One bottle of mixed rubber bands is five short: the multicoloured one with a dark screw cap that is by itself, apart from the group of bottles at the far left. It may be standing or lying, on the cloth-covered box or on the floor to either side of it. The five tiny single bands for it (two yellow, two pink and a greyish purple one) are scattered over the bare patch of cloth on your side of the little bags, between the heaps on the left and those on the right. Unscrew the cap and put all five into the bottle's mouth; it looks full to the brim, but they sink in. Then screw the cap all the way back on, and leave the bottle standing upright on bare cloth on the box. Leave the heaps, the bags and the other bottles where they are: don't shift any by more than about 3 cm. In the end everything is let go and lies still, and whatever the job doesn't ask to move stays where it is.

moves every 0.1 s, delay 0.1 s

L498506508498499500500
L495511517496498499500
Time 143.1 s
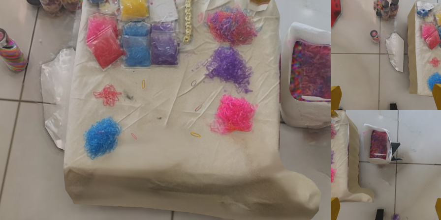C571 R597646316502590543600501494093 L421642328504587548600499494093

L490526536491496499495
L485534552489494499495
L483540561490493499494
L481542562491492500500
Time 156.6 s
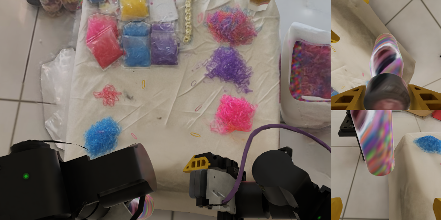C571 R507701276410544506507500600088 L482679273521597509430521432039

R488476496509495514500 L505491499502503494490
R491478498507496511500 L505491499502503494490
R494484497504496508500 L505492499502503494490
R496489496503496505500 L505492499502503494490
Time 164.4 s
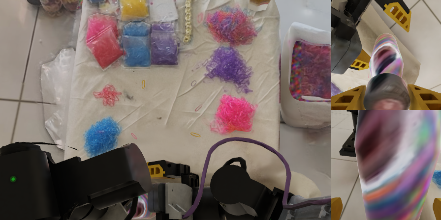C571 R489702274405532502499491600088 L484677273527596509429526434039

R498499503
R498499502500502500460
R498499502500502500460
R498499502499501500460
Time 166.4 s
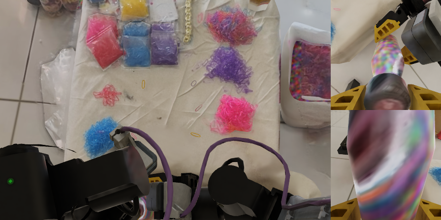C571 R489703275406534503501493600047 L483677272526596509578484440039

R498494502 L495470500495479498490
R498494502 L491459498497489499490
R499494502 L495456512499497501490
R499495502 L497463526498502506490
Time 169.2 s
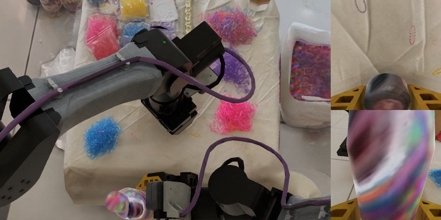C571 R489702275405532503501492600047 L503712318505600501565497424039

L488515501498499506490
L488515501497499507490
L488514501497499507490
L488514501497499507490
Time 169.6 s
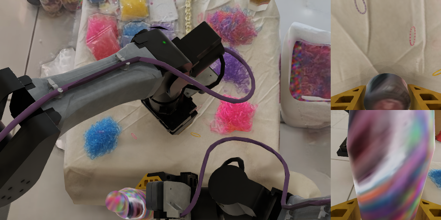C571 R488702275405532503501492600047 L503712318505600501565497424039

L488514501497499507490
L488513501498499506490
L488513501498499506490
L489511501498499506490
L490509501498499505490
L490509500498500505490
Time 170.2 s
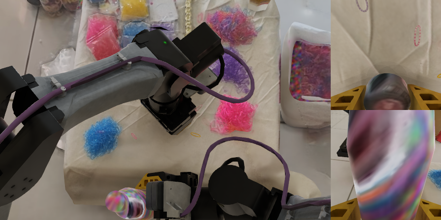C571 R488701275405532504501492600047 L502714318503600501565498424039

L491509500498500505490
L491509500498500505490
L491509500498499505490
L491508500498499505490
L491508500498499505490
L491508500498499505490
L491508500498499504490
L491508500498499504490
L492506500498500504490
L493507499498500504490
L493509499498500504490
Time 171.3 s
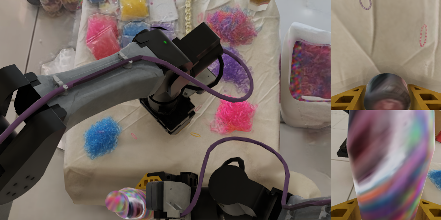C571 R488701275405532504501492600047 L501714318502600500566499425039

L493509499498500504490
L493509499498500504490
L493509499498500504490
L493509499498500504490
L493509499498500504490
L493509499498500503490
L494509499498500503490
L494509499498500503490
L494509499498500503522
L494509499498500503522
L494509499498500503520
L493509499498500503500
L493509499498500503500
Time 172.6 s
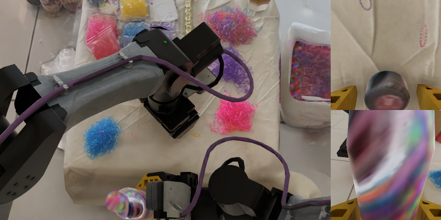C571 R488701275405532504501492600047 L502714318502600500566499425060

L493509499498500503500
L494501500500500502500
L496493501502500500500
L499476503505500496500
L502459505508500492500
L500450503510493489500
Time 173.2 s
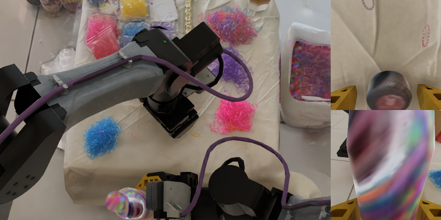C571 R488701275405532504501492600047 L501714319502600501566499425060

L499444502511486487500
L494455498507473488490
L492469496503463489490
L489481493499456490488
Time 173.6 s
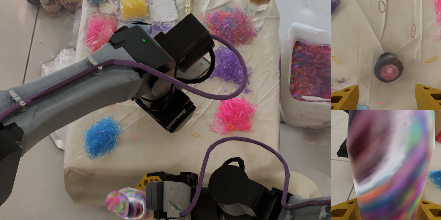C571 R488701275405532504501492600047 L499702318510599508577497437051

L487484492498452490493
L489482493499450488490
L491480494500449487493
L492482496500449487490
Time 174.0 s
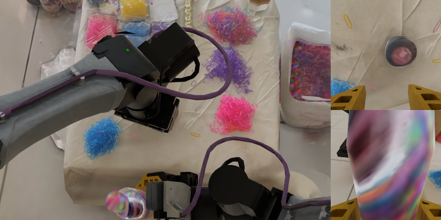C571 R488701275405532504501492600047 L494703314509599507595493471039

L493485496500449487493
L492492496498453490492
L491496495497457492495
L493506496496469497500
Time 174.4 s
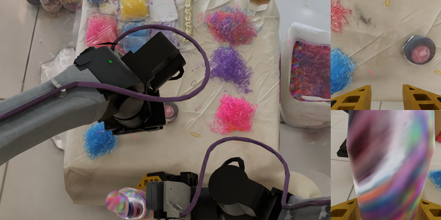C571 R488701275405532504501492600047 L490703311510599508598489516028

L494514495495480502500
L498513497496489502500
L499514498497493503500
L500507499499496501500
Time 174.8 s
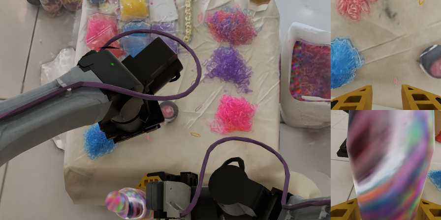C571 R488701275405532504501492600047 L487708310505600504594494534027

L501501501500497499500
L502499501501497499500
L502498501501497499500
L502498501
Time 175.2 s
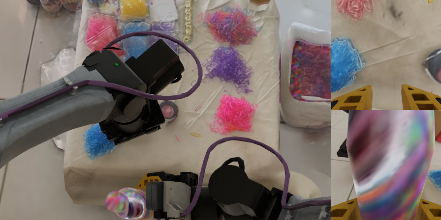C571 R488701275405532504501492600047 L487709310504600503593495536027

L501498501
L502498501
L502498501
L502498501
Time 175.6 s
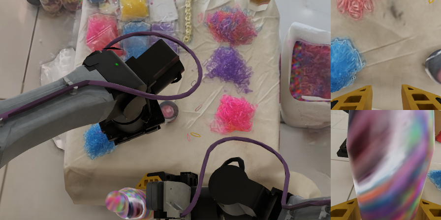C571 R488701275405532504501492600047 L487709310504600503593495536027

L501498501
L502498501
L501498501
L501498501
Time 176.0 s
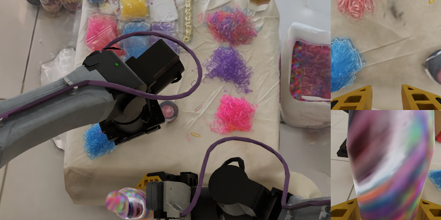C571 R488701275405532504501492600047 L487709310504600503593495537027

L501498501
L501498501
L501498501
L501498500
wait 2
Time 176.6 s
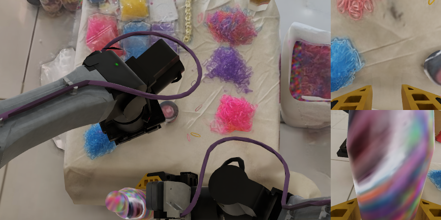C571 R488701275405532504501492600047 L487709310504600503593495538027

hold
L501493501502501498500
L502487501504501496500
L504477507507503494500
L506466513510506491500
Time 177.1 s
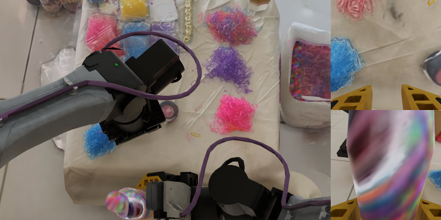C571 R488701275405532504501492600047 L488709310505600504592494538027

L507468528509518494500
L507475540508529498500
L508482550507539502500
L507493548504544507500
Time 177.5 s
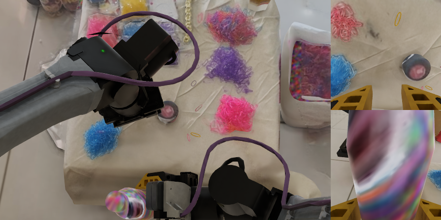C571 R488701275405532504501492600047 L490701319512599512596485524027

L503503539502547510500
L501507534502549511500
L498513522498537510500
L496519514494526509500
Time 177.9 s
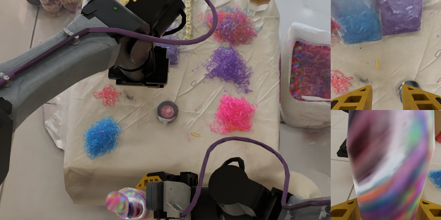C571 R488701275405532504501492600047 L492703333510599511599492485027

L495518505493515508500
L495514500494509506500
L496505498496506504500
L498499500498504502500
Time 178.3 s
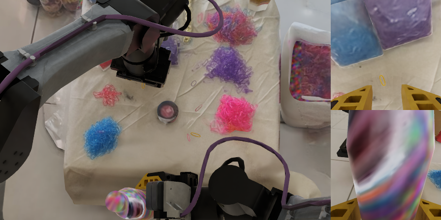C571 R488701275405532504501492600047 L492709335505600505596497472027

L499497501499504502500
L499498502499503501500
L499498502499503501500
L500498502499503501500
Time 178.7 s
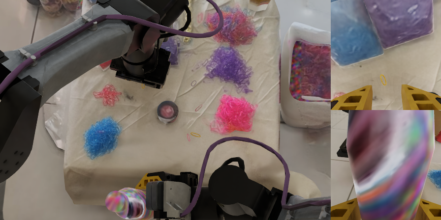C571 R488701275405532504501492600047 L491709335504600505596497470027

L500498502499503501500
L500498502499502501500
L500498502499502501500
L500498502499502501500
L500498502499502501500
L500498502499502501500
L499498501
L498499499
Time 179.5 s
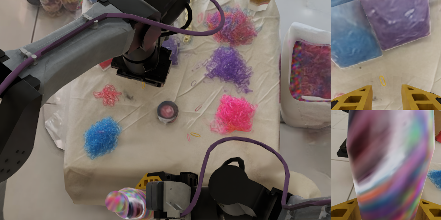C571 R488701275405532504501492600047 L492709335504600505595497469027

L498500499
hold
hold
L497507498498501502500
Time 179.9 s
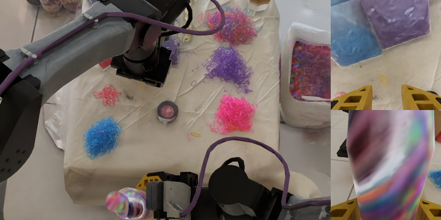C571 R488701275405532504501492600047 L492709335504600504595498469027

L495514495496501503500
L494517494495500503500
L494518494495500503500
L495516494495500503500
L495516493495500503500
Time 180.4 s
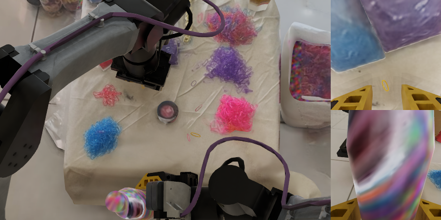C571 R488701275405532504501492600047 L491713335501600501595499469027

L496512494496500502500
L497508495497500502500
L497508495497500502500
L497508495497500502500
L497508495
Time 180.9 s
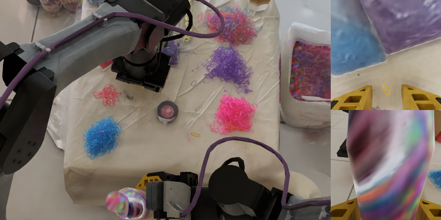C571 R488701275405532504501492600047 L491715334500600499595500469027

L497508495
L497508495
L497508495
L497508495498500501474
L497508495498500501474
L497508495498500501492
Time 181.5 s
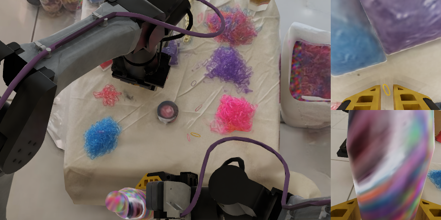C571 R488701275405532504501492600047 L491715334499600499595500469006

L497508495
L497508495
L497508495
L497494495500504500498
L498479496502508498498
L498458490504516496498
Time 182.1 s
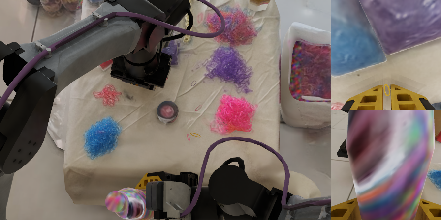C571 R488701275405532504501492600047 L490715334499600499594500467004

L498437485506522493498
L498420469510529490498
L498412454511533488498
L496418439510535488498
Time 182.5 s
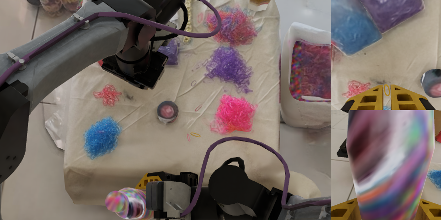C571 R488701275405532504501492600047 L488698329505600505585499447004

L500426432509536488498
L500434428508536489498
L498436428507536489498
L497437428507536489498
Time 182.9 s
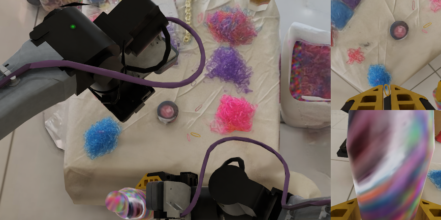C571 R488701275405532504501492600047 L487679313515598511564499423004

L495438427507535488498
L493451420505527490498
L492460415503519492498
L492482427501511493498
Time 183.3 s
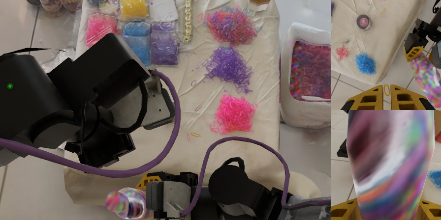C571 R488701275405532504501492600047 L486662287528595510531501405004

L489502445500502496498
L489512471500496497498
L494509486501494497498
L499499495501494494498
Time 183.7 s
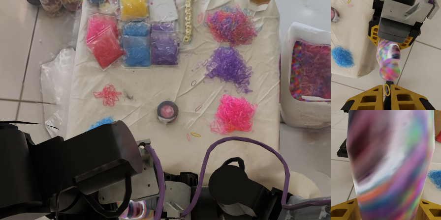C571 R488701275405532504501492600047 L482665273525597506526500403004

L503493498502496491498
L504490499502497491498
L504490499503498491498
L504490499503498491498
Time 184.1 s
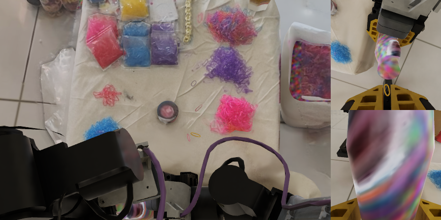C571 R488701275405532504501492600047 L481666273523597507529500404004

L504490499503499491498
L505490498502499490498
L505490498502499490498
L505490498502499490498
L505490498502499490498
L505490498502499490498
L505490498502499490498
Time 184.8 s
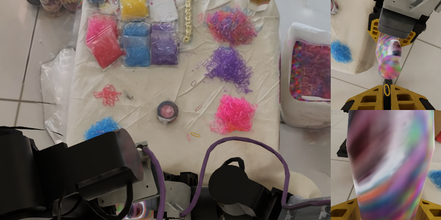C571 R488701275405532504501492600047 L481666273523597507529500404003

L505490498502500492498
L504493499501500495498
L504498499
L503499500
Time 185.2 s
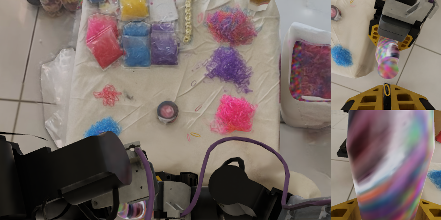C571 R488701275405532504501492600047 L481664272530595509530500405003

L503499500
L503499500
L503499500
L503499500
L502499500
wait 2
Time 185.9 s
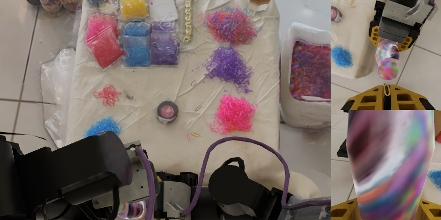C571 R488701275405532504501492600047 L481664272530595509530500405003

hold
L503505500
L504510500
L505514500
L505516501
L504511501
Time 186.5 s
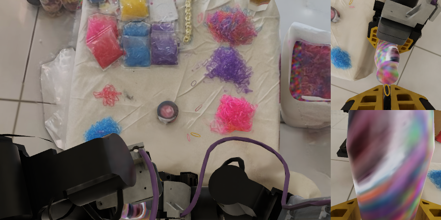C571 R488701275405532504501492600047 L482667272530595509530500405003

L503506501
L502503500
L501502500
L500503500
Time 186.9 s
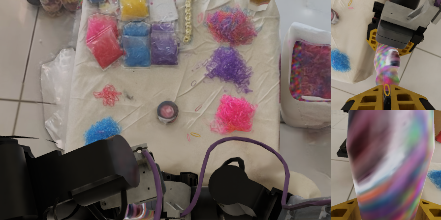C571 R488701275405532504501492600047 L483668273531595509530500405003

L499503499
L499503499
L499503499
L499503499
L499503499
L499503500
L499502500
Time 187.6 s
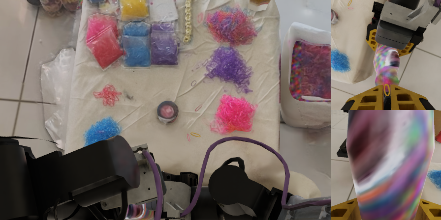C571 R488701275405532504501492600047 L483669273531595509530499405003

hold
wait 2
L500501500500500500514
L500501500500500500512
L500500500500500500509
